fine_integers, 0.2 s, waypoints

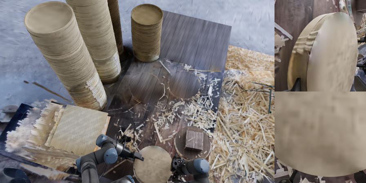R 315 -94 58, -4 41 -91, 100 10 0, 88. L 296 123 97, 6 -76 -65, 6 -64 76, 88. Camera -38 14 1502, 50 18 -85, 35 -94 0
31463,-9413,5772,-18803,-20695,-4062,8760,29593,12293,9681,22704,966,375,8760

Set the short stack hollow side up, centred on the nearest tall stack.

31388,-9230,5933,-18747,-20679,-4142,8760,29587,12288,9824,22695,961,417,8760
